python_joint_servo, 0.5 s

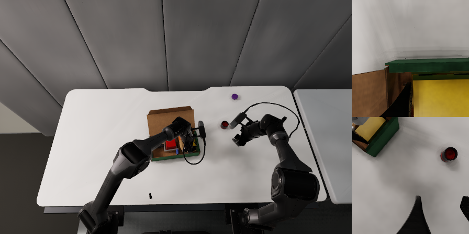R joints -10 95 -62 18 50 -67, 347 -289 152, 25 25 -94, 72 -69 1, 57. L joints -43 136 -107 -6 50 42, 355 -78 36, 4 -25 -97, -99 -14 -1, 72. Camera -46 5 1025, 49 -1 -87, 0 -100 1
right.servo_j([-0.169, 1.667, -1.077, 0.320, 0.873, -1.161])
right.gripper.move(0.057)
left.servo_j([-0.755, 2.367, -1.871, -0.104, 0.881, 0.738])
left.gripper.move(0.072)

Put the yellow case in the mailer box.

right.servo_j([0.024, 1.770, -1.098, -0.008, 0.677, -0.363])
right.gripper.move(0.058)
left.servo_j([-0.749, 2.346, -1.833, -0.105, 0.865, 0.748])
left.gripper.move(0.059)
